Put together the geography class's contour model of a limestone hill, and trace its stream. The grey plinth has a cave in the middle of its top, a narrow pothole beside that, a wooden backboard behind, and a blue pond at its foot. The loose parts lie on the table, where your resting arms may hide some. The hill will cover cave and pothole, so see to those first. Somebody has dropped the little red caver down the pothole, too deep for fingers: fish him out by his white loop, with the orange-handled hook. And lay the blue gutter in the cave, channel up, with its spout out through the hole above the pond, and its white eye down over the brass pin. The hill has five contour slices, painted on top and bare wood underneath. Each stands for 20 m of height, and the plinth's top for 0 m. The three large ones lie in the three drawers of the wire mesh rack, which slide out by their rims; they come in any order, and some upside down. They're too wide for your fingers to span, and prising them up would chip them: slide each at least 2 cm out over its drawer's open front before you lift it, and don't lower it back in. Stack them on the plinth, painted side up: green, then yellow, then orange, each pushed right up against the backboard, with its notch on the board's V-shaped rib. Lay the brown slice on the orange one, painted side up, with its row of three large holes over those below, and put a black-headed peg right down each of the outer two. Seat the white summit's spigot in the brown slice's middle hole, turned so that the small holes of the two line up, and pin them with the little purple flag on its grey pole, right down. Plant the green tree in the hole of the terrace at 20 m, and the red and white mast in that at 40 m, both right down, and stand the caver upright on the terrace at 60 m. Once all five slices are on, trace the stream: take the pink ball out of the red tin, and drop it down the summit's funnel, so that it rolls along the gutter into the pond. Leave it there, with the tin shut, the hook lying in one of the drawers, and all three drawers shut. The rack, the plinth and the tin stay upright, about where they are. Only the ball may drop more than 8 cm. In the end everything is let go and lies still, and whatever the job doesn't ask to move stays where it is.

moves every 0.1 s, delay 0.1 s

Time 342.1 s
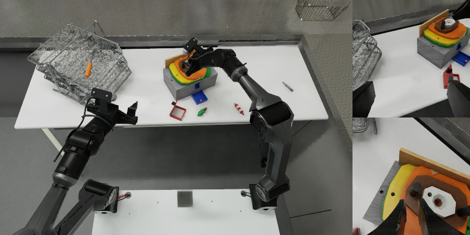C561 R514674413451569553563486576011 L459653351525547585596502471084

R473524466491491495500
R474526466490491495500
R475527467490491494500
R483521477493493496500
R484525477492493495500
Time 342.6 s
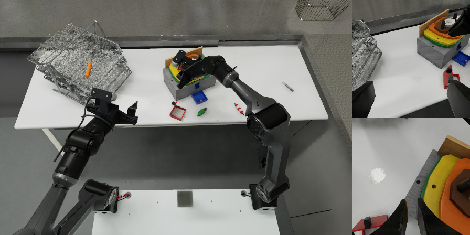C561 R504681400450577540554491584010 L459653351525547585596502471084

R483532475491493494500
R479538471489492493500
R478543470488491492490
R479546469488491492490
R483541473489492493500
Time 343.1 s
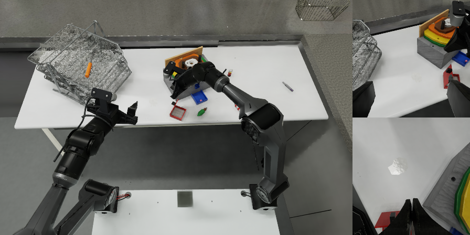C561 R497690390452583529545495589000 L459653351525547585596502471084

R490529482492495495500
R496519489495497496500
R499513493496498497500
R500511494496498497500
R499511494496498498500
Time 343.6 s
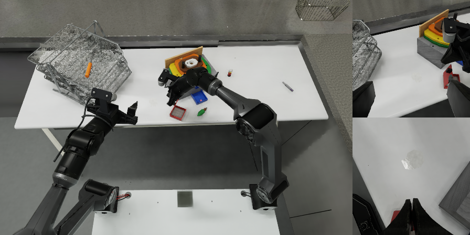C561 R494696386454586522541498591000 L459653351525547585596502471084

R499511494497499498500
R499508495498499498500
R499505496
R500510498
R500515499
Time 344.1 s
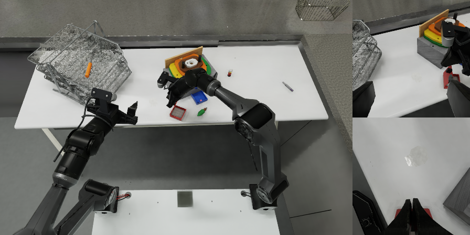C561 R494698385455587520540500592000 L459653351525547585596502471084

R500518500
R500519501
R499512501
R498506501
R498501501
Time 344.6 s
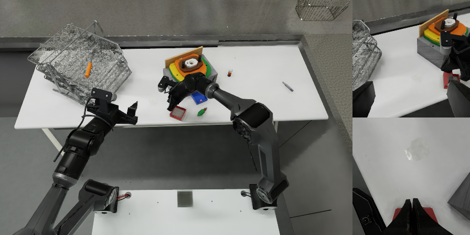C561 R494704385457588519540500592000 L459653351525547585596502471084

hold
R506500498
R512500496
R517499495
R520497496
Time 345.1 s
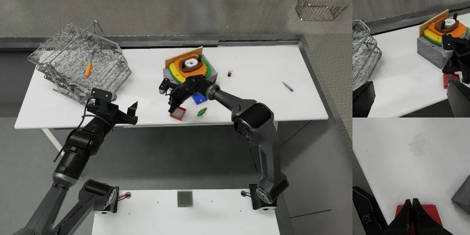C561 R496706383457588518540501592000 L459653351525547585596502471084

R520500497
R519503496
R518506497
R517508497
R516510497
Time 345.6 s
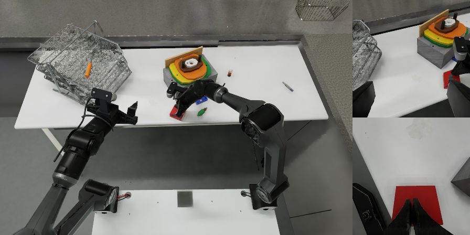C561 R503708380456588518539501592000 L459653351525547585596502471084

R515512497
R512513498
R510514499
R508513500
R507512500
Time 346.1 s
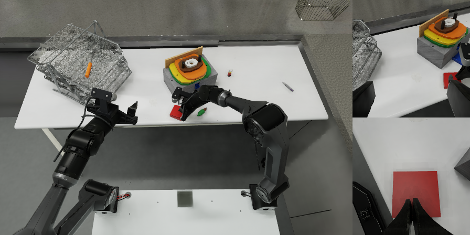C561 R507713378455587519539500592000 L459653351525547585596502471084

R506509501
R505507500
R504506500
R504505500
R504505500
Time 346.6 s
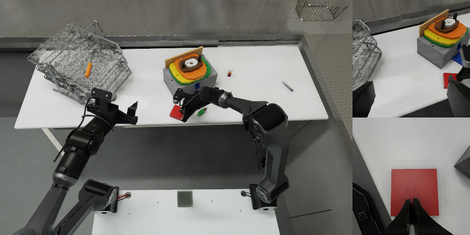C561 R508715378454587520540499592000 L459653351525547585596502471084

R504505500
R504505499
R502504499
R502494499
R502485499
R502477498
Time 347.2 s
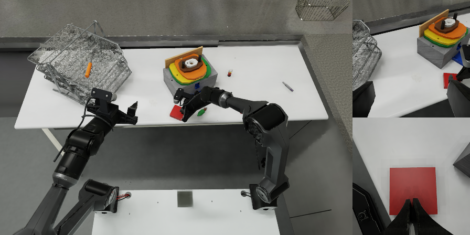C561 R509715378455587520540500592000 L459653351525547585596502471084

R500469499
R499473501
R499482501
R499489501
R499491502
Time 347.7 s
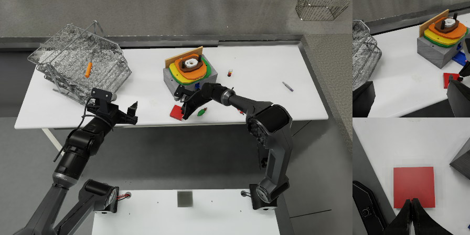C561 R510710378456588519540501592000 L459653351525547585596502471084

R499491502
R498490502
R499492501
R499494501
R499498500
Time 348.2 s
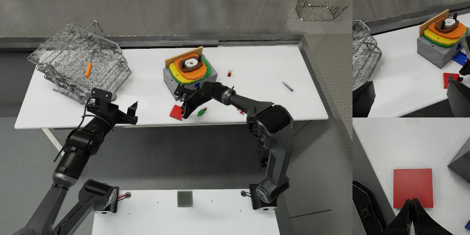C561 R509708378455587519540500592000 L459653351525547585596502471084

hold
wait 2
R504494500504495496514
R508489499508489491508
R511487499511485488509
R512489498512483486500
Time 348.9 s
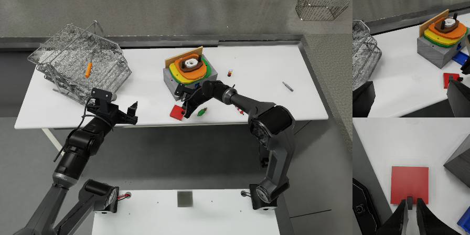C561 R511705379458588521535494594009 L459653351525547585596502471084

R512492498511482485510
R512495499511482484507
R512497499510482483510
R513499500510482482507
R513500500510482482510
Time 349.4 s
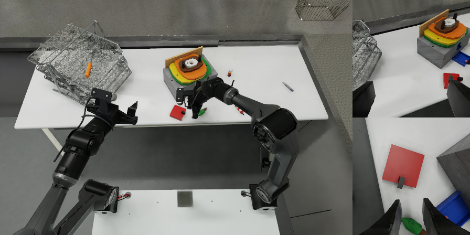C561 R517702378471592526509476597024 L459653351525547585596502471083

R513501500509482482508
R513502500508482481510
R514504500508482480507
R515505501507482479500
R515506501507483479500
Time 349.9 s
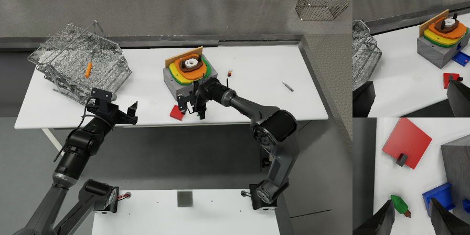C561 R522702378486594531480467592038 L459653351525547585596502471083

R515509501506483478500
R515511501505483478500
R516515500503483477500
R516518499502485478500
R515519498501487480500
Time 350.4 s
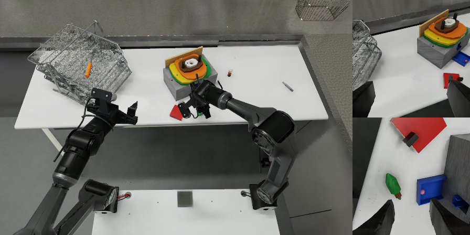C561 R526702379501593538454467582039 L459653351525547585596502471083

R514518498500489483500
R513517499500490484500
R513517499500490483500
R514517499499490483500
R513515498499492485500
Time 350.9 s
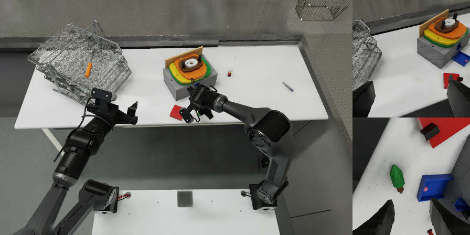C561 R529705379510591541440473575039 L459653351525547585596502471083

R511513498499494488500
R510511498499496491500
R509510498499497492500
R509510498499497492500
R509509499499497492500
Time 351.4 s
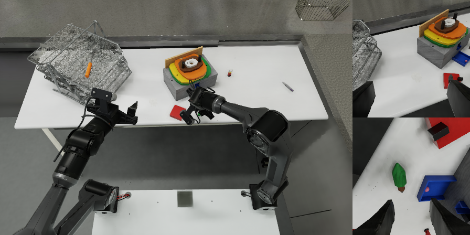C561 R529706379513590541436475573039 L459653351525547585596502471083

R508508499499498494500
R505505499499498496500
R503502499
hold
hold
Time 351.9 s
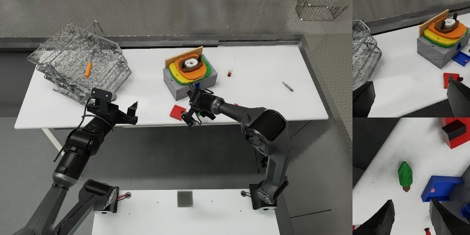C561 R531708379517590541433480571039 L459653351525547585596502471083

hold
hold
R502511503
R504519505
R503518506
R502517507501502502495
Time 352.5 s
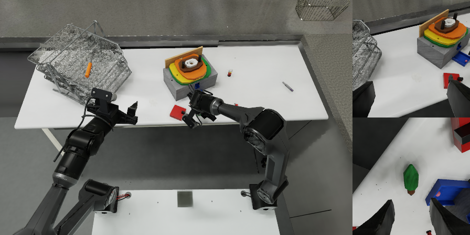C561 R533712378518590540431483571039 L459653351525547585596502471083

R502515507501502502495
R502512506501502502500
R502510506
R501509506
R501509506
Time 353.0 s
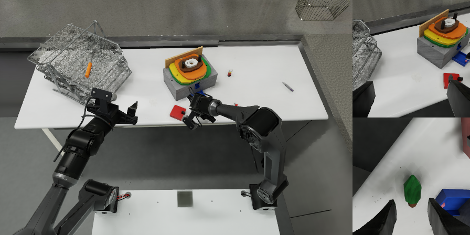C561 R533718380518590540432482571034 L459653351525547585596502471083

R501508505
R501508505
R501508505
R501506504
R501503504
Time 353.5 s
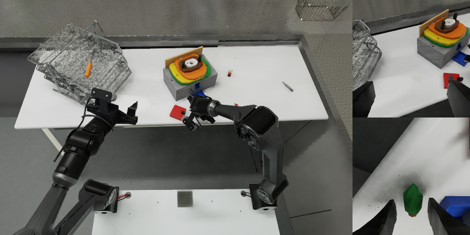C561 R533721381518590540431482571034 L459653351525547585596502471083

R501501503
R501500503
R501499503
R501499503
R500499502
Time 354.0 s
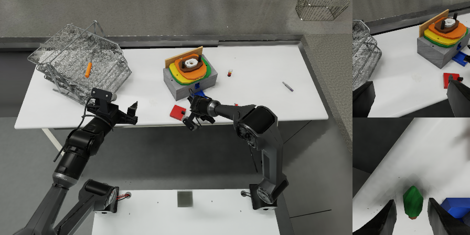C561 R534722381518590541432482571034 L459653351525547585596502471083

hold
hold
R499500500500501501475
R500500500500500500475
R500500500500500500488
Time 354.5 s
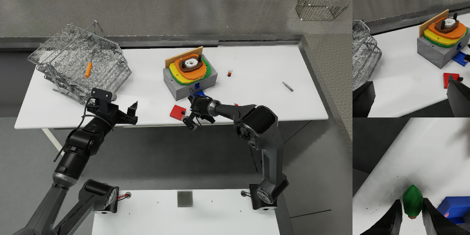C561 R534722382518590541433481571021 L459653351525547585596502471083

R500500500500500500491
R500500500500500500491
R500500500500500500491
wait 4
R500485500
R501470500
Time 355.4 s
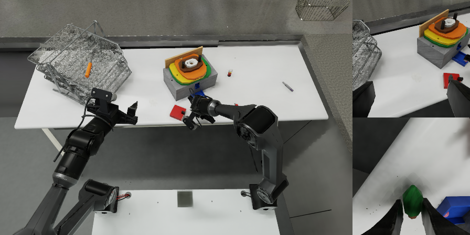C561 R534722382518590541433481572020 L459653351525547585596502471083

R507464506500506504490
R514463513500511508490
R520470518500516511490
R522474521500517513490
R520475522500517515490
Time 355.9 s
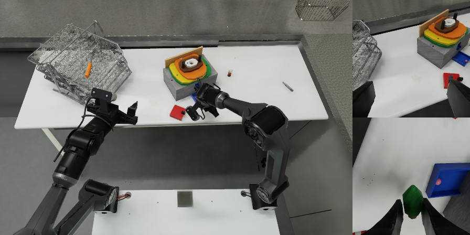C561 R538711386515591538445476580020 L459653351525547585596502471083

R519475523500517516490
R516474523501517517490
R514474523501517518490
R512474524502516519490
R510473525502515520490
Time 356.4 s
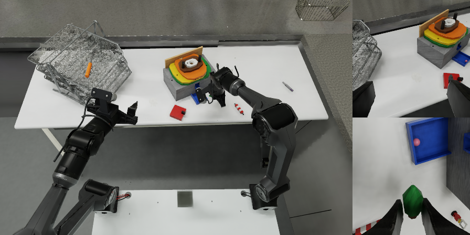C561 R548704395506594533474469592020 L459653351525547585596502471083

R508473525502514521490
R506474525503513521490
R503476526503513522490
R500476526503512523490
R498475527503511525490
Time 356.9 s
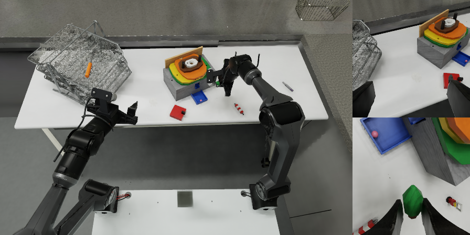C561 R553696405490593535503466594020 L459653351525547585596502471083

R496474527503510526490
R495472528504510526490
R494471528505509527490
R491469528505508528490
R490468528505507528490
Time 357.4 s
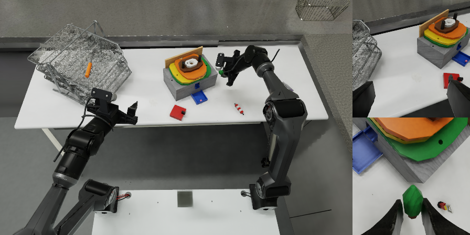C561 R555690415468587538527470592020 L459653351525547585596502471083

R487467527505506529490
R484466526506505530490
R480466525506504530490
R476465524506503531490
R472464521505502531490
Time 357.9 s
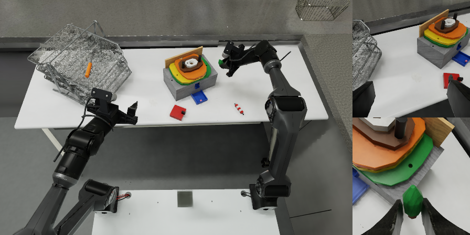C561 R553686424446573542543481588020 L459653351525547585596502471083

R469464519505501532490
R463464516504499533490
R459463514504498533490
R468465509504498525490
R477466504504498517490
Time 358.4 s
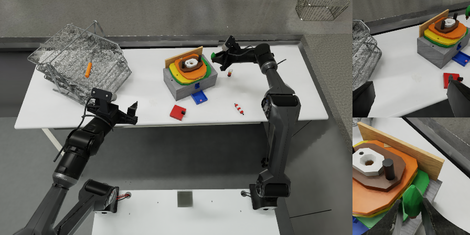C561 R544684432427552544549496587020 L459653351525547585596502471083

R483466500505499512490
R486465499505499510490
R486466499505499510490
R487467499504499510490
R488469499504499509490
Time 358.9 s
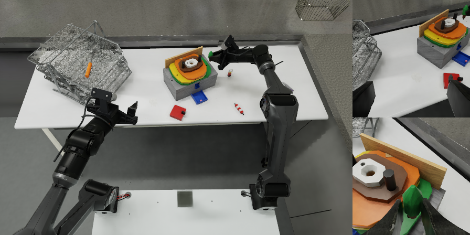C561 R541682433423547544549499587020 L459653351525547585596502471083

R492475499503500507490
R495483499502500505490
R498501500
R499515501
R500519501
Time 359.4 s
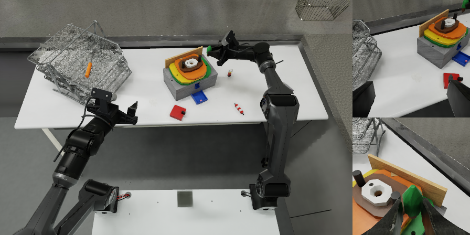C561 R539676432420540545548498588020 L459653351525547585596502471083

R501522501
R502524502
R502525503
R502522503
R502520502
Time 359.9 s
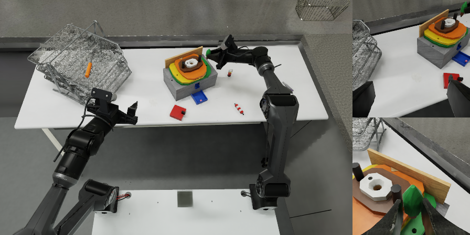C561 R539680432420539545548497588020 L459653351525547585596502471083

R501520501
R501521501
R501521501
R501520501
R501517500
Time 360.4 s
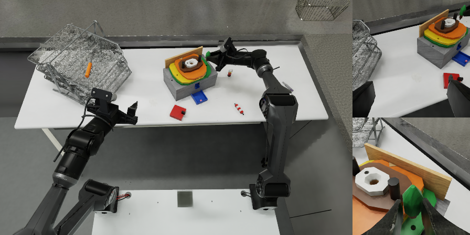C561 R539683433420539545548497588020 L459653351525547585596502471083

R501514500
R501513499
R501512499
R501512500
R501510500
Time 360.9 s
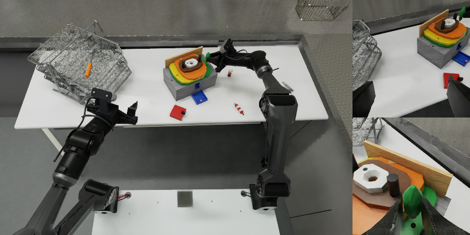C561 R539685433420539545549498587020 L459653351525547585596502471083

R500507500
R500503499
hold
hold
hold
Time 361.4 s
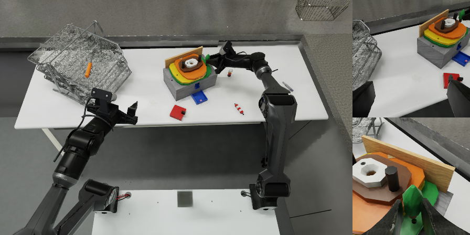C561 R539687432420540545549500587020 L459653351525547585596502471083

hold
R501500500
R502502501
R502503501499500499490
R503505501
R503504501
R503502501
R503501501
R502500501
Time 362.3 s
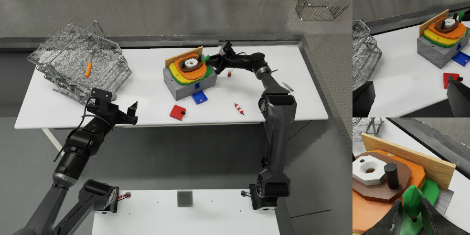C561 R539689432420541544549500587020 L459653351525547585596502471083

R502500501
R502500501
R502502501
R502505500
R501507500
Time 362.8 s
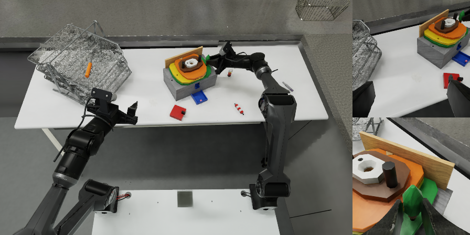C561 R540689433421541545549500587020 L459653351525547585596502471083

R500508500
R500510499
R500510499
R500509500
R500508500
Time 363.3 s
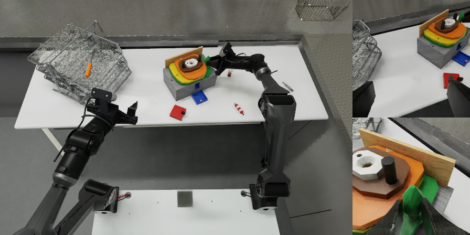C561 R540691433420541544548499588020 L459653351525547585596502471083

R501506500
R501504500
R501503500
R500503500
R500503500
R501502500
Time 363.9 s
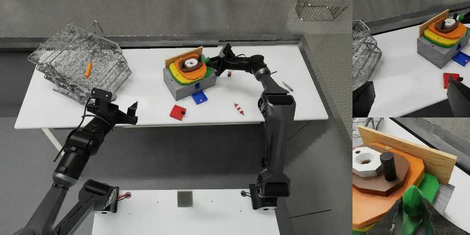C561 R540692433420541544548500587020 L459653351525547585596502471083

R501502500
R500502500
R500502500
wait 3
R500500500
R500499499
R500499500500500500514
R500499500500500500507
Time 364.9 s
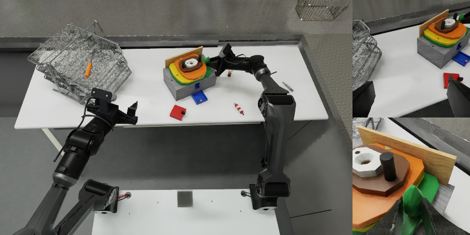C561 R540692433420541545549500587022 L459653351525547585596502471083

hold
R499497499
R499496498
R499496498
R499496499
R504490495
R509484492
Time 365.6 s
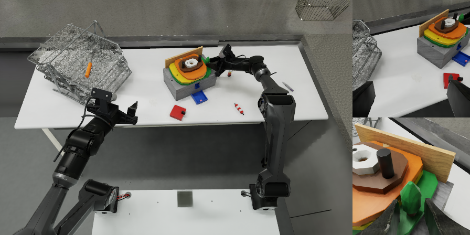C561 R540693433421542545550500587027 L459653351525547585596502471083

R517473488
R523465485
R517473488
R508485493
R501496496
